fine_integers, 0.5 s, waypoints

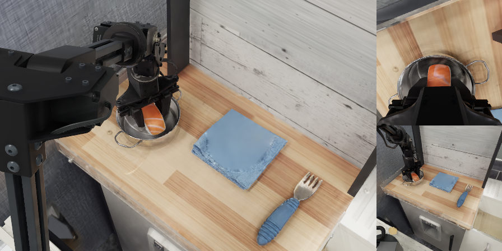R 309 153 26, 0 -1 -100, 94 -33 0, 30. Camera 21 -163 608, 44 36 -82, 64 -77 0
30856,15324,2640,25561,18194,-113,2986

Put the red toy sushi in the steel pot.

30501,15233,2358,25655,18226,-219,4146
